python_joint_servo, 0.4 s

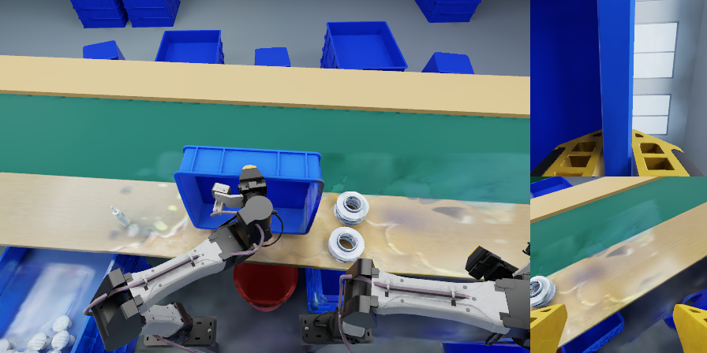R joints -105 80 103 -84 -54 -53, 62 -517 377, 71 -49 -51, -58 -81 -3, 82. L joints -56 79 60 15 -64 -91, 331 15 350, 99 15 -1, 2 -3 100, 13. Camera -116 -24 974, 57 -1 -82, -2 -100 -1
right.servo_j([-1.833, 1.398, 1.805, -1.468, -0.934, -0.924])
right.gripper.move(0.082)
left.servo_j([-0.969, 1.371, 1.055, 0.268, -1.113, -1.584])
left.gripper.move(0.013)

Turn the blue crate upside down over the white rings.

left.servo_j([-0.985, 1.392, 1.284, 0.283, -1.032, -1.613])
left.gripper.move(0.000)
